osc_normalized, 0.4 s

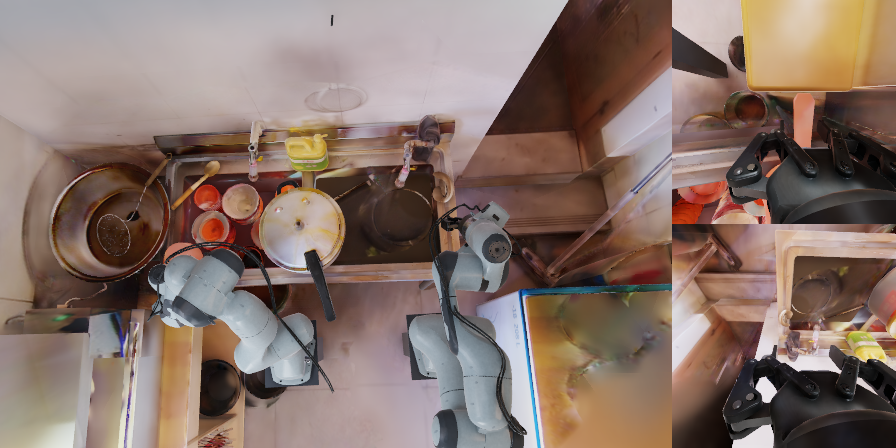R 347 -333 393, 46 0 -89, 0 100 0, 88. L 196 697 10, -11 16 -98, 4 99 16, 59. Camera 2 0 1794, 24 4 -97, -5 -100 -6

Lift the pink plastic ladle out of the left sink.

[0.000, 0.000, 0.000, 0.000, 0.000, 0.000, -1.00, 0.000, 0.000, 0.000, 0.000, 0.000, 0.000, 0.65]
